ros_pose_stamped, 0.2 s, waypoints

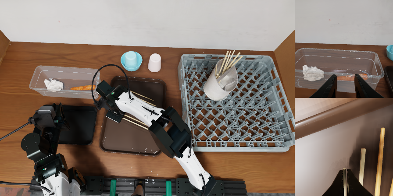R 310 120 36, 6 14 -99, 92 -39 0, 3. L 271 323 217, 99 6 -9, 6 -100 0, 19. Camera 8 -4 869, 43 -2 -90, 2 -100 3
right_pose: {position: {x: 0.3098, y: 0.1198, z: 0.0358}, orientation: {x: -0.831, y: -0.550, z: -0.065, w: 0.041}}
right_gripper: {position: 0.0033}
left_pose: {position: {x: 0.2713, y: 0.3231, z: 0.2171}, orientation: {x: -0.738, y: -0.023, z: -0.674, w: 0.022}}
left_gripper: {position: 0.0193}

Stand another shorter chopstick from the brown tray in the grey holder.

right_pose: {position: {x: 0.3360, y: 0.0907, z: 0.1500}, orientation: {x: -0.832, y: -0.518, z: -0.186, w: 0.071}}
right_gripper: {position: 0.0000}
left_pose: {position: {x: 0.2713, y: 0.3230, z: 0.2169}, orientation: {x: -0.738, y: -0.023, z: -0.674, w: 0.022}}
left_gripper: {position: 0.0195}
